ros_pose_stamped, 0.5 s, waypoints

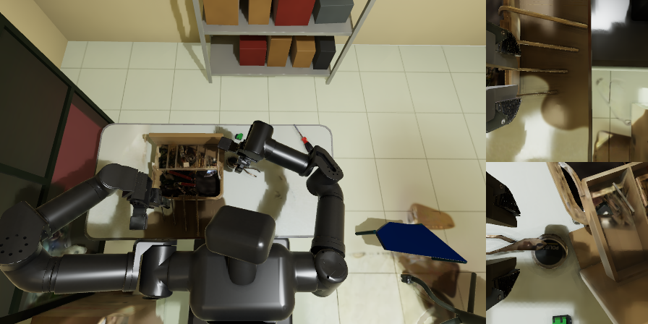R 435 13 107, 11 18 -98, 94 -34 4, 39. L 215 339 198, -9 -1 -100, -2 100 -1, 21. Camera 70 6 1223, 32 -1 -95, 1 -100 1
right_pose: {position: {x: 0.4348, y: 0.0129, z: 0.1065}, orientation: {x: -0.813, y: -0.573, z: -0.096, w: 0.044}}
right_gripper: {position: 0.0387}
left_pose: {position: {x: 0.2147, y: 0.3391, z: 0.1977}, orientation: {x: 0.008, y: -0.999, z: 0.003, w: 0.046}}
left_gripper: {position: 0.0208}

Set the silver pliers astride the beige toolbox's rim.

right_pose: {position: {x: 0.4389, y: 0.0115, z: 0.0956}, orientation: {x: -0.824, y: -0.563, z: -0.071, w: 0.014}}
right_gripper: {position: 0.0456}
left_pose: {position: {x: 0.2148, y: 0.3392, z: 0.1977}, orientation: {x: 0.008, y: -0.999, z: 0.004, w: 0.046}}
left_gripper: {position: 0.0217}
